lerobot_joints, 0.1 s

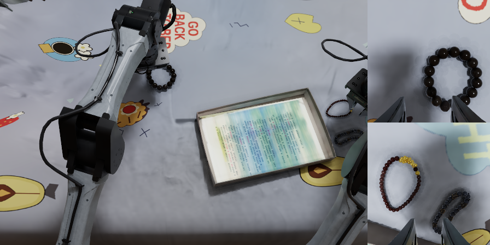R joints -25 130 122 -82 3 22, 397 -423 104, -2 -4 -100, -73 -68 4, 24. L joints -18 146 147 -77 -9 -28, 526 92 100, 28 7 -96, 20 -98 -1, 42. Camera -1 2 873, 43 -1 -91, 0 -100 0
{"right_j1.pos": -25.2, "right_j2.pos": 130.3, "right_j3.pos": 122.2, "right_j4.pos": -82.0, "right_j5.pos": 2.6, "right_j6.pos": 22.4, "right_grip.pos": 25, "left_j1.pos": -17.7, "left_j2.pos": 146.2, "left_j3.pos": 147.5, "left_j4.pos": -76.7, "left_j5.pos": -8.6, "left_j6.pos": -27.9, "left_grip.pos": 43}

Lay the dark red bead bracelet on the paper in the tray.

{"right_j1.pos": -26.3, "right_j2.pos": 134.0, "right_j3.pos": 128.3, "right_j4.pos": -84.3, "right_j5.pos": 0.7, "right_j6.pos": 27.4, "right_grip.pos": 26, "left_j1.pos": -17.2, "left_j2.pos": 147.4, "left_j3.pos": 147.2, "left_j4.pos": -75.4, "left_j5.pos": -7.1, "left_j6.pos": -26.7, "left_grip.pos": 43}
